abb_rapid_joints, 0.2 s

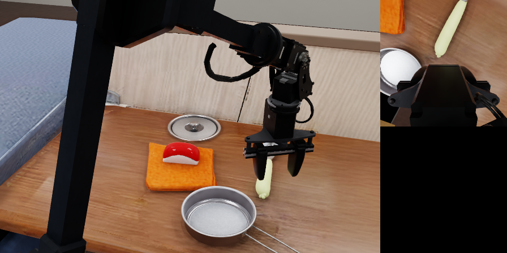R joints -25 21 6 2 64 -55, 318 -148 68, -3 0 -100, 47 -88 -1, 44. Camera -180 -172 419, 83 26 -50, 30 -95 0
MoveAbsJ [-24.8,21.0,5.7,1.9,64.1,-54.7], vmax, fine, tool0;
g_MoveTo 43.7;

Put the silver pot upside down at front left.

MoveAbsJ [-27.9,15.7,13.3,2.7,61.6,-67.4], vmax, fine, tool0;
g_MoveTo 44.4;
